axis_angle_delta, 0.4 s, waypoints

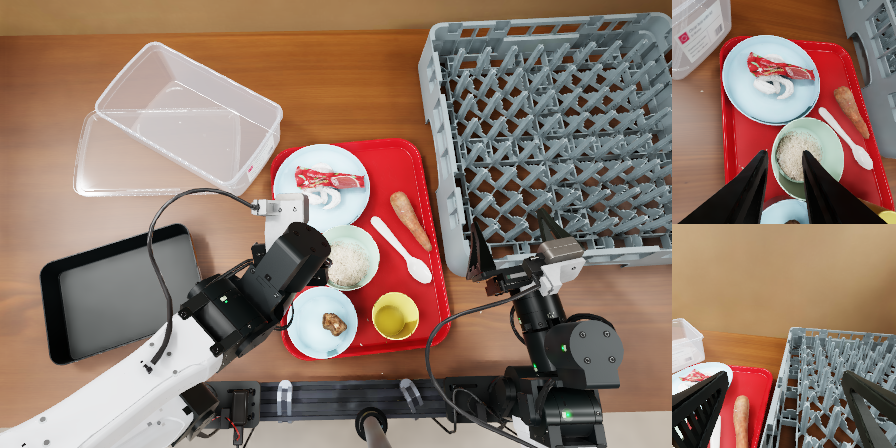R 240 -219 222, 98 18 1, 18 -98 2, 94. L 243 69 143, 61 -23 -75, -5 -97 25, 30. Camera 65 29 789, 30 -1 -95, -2 -100 0

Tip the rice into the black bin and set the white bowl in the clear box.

left position: 0.4 0.5 -3.7; rotation: 0.40 0.91 0.09 3.8; gripper: 3.0
